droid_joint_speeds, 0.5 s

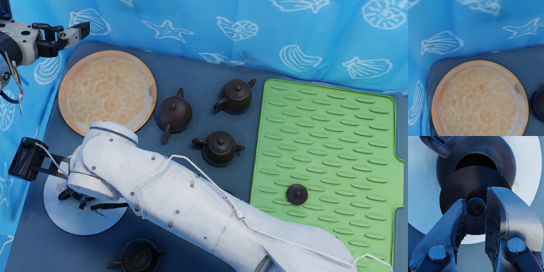R joints -26 -105 10 -59 -39 -12 66, 345 246 102, 4 42 -91, 100 -9 0, 13. L joints 63 -68 -93 -116 59 3 -73, 547 285 335, 85 -15 -50, -15 -99 5, 120. Camera 214 -18 920, 29 5 -95, 17 -98 0

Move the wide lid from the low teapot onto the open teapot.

[-0.08, 0.68, 0.09, -0.91, 0.04, 0.31, 0.23, 0.95, 0.00, 0.00, 0.00, 0.00, 0.00, 0.00, 0.00, 0.00]
